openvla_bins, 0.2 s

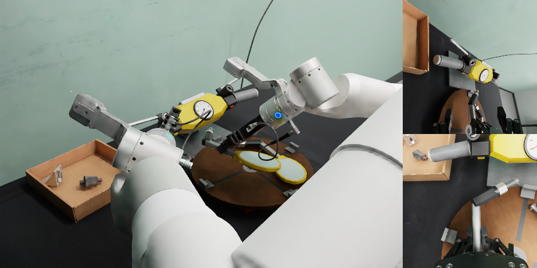R 53 28 957, -62 47 62, 59 -24 77, 13. L -68 -1 829, 0 -14 99, 42 -90 -13, 68. Camera 613, 0 -87 -50

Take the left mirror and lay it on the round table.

126 139 136 138 138 118 0 121 130 124 128 128 128 252
